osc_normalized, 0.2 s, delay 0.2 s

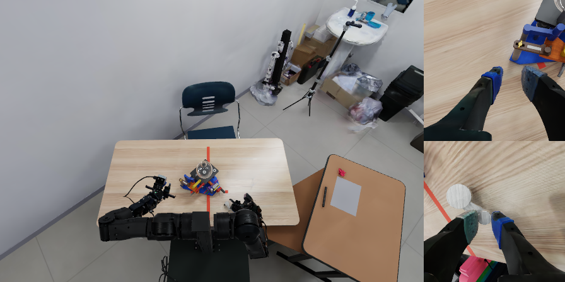R 184 -142 24, 29 49 -82, -47 -67 -57, 12. L 268 217 207, 72 -27 -64, -36 -93 -1, 20. Camera -172 -30 1359, 53 0 -85, -1 -100 -1

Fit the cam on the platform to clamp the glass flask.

[0.144, 0.053, 0.142, -0.093, -0.112, 0.170, 1.00, 0.000, 0.000, 0.000, 0.000, 0.000, 0.000, 0.56]
